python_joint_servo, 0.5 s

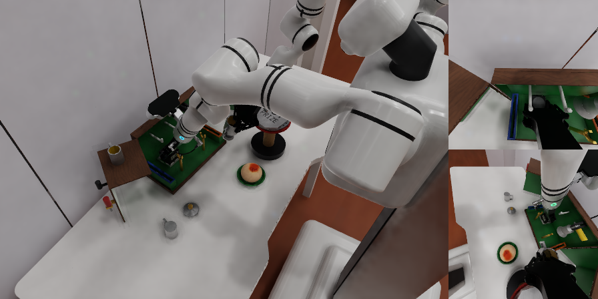R joints 128 99 -48 104 -35 -27 -2, 345 -37 131, 33 28 -90, 90 -37 22, 5. L joints -94 -104 31 -52 -91 15 93, 507 89 55, 50 -5 -86, -10 -99 0, 44. Camera 6 583 849, 34 -56 -76, -85 -53 0
right.servo_j([2.226, 1.727, -0.846, 1.816, -0.616, -0.463, -0.033])
right.gripper.move(0.005)
left.servo_j([-1.637, -1.807, 0.547, -0.905, -1.585, 0.270, 1.629])
left.gripper.move(0.044)

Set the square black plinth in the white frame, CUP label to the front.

right.gripper.move(0.000)
left.servo_j([-1.620, -1.822, 0.547, -0.879, -1.588, 0.269, 1.642])
left.gripper.move(0.033)
